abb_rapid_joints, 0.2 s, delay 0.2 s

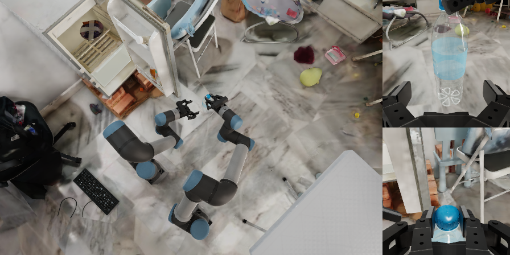R joints -163 -57 84 -162 -36 -39, 622 289 618, 16 89 -42, 98 -18 0, 28. L joints -181 -82 140 -212 -102 6, 529 325 543, 88 -22 -43, -24 -97 0, 85. Camera 162 -10 1843, 18 18 -97, 71 -70 0
T_ROB_R: MoveAbsJ [-162.6,-57.5,84.4,-161.8,-36.3,-38.8], vmax, fine, tool0;
T_ROB_R: g_MoveTo 28.2;
T_ROB_L: MoveAbsJ [-180.6,-81.8,140.1,-212.5,-101.8,5.7], vmax, fine, tool0;
T_ROB_L: g_MoveTo 84.9;

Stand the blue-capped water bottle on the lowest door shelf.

T_ROB_R: g_MoveTo 0.0;
T_ROB_L: MoveAbsJ [-180.6,-80.9,139.7,-212.9,-103.0,6.3], vmax, fine, tool0;
T_ROB_L: g_MoveTo 85.0;
